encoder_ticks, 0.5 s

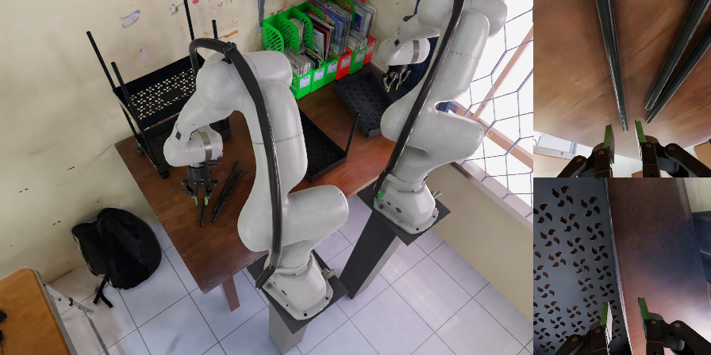R joints -55 43 9 -110 -19 153 -14, 425 -677 94, -1 -5 -100, -28 -96 6, 37. L joints -17 39 19 -130 6 147 33, 419 313 57, -33 26 -91, -61 -79 0, 30. Camera -285 499 1219, 46 -32 -83, -57 -82 -1
1419,2532,2145,791,1829,3793,1887,37,1859,2491,2259,574,2115,3726,2427,30

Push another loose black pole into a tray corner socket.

1419,2532,2145,791,1829,3793,1887,36,1862,2513,2256,584,2115,3736,2424,30
